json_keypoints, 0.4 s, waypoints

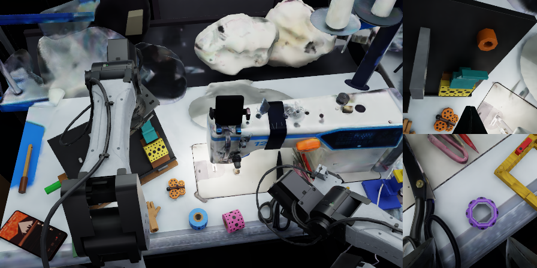R 181 -178 80, 46 -27 -85, -58 -81 -6, 59. L 409 191 195, 36 -7 -93, 55 -79 27, 0. Camera -95 109 820, 58 -7 -81, -13 -99 0
{"right": {"points": [126.1, -145.9, 182.0, 204.3, -146.2, 82.7, 158.2, -210.5, 78.2]}, "left": {"points": [365.8, 198.9, 307.2, 414.2, 182.7, 198.1, 403.3, 198.5, 192.7]}}

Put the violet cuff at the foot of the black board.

{"right": {"points": [127.7, -157.6, 172.6, 199.6, -160.2, 68.8, 154.6, -224.3, 68.9]}, "left": {"points": [365.8, 198.8, 307.1, 414.2, 182.6, 198.1, 403.2, 198.4, 192.7]}}
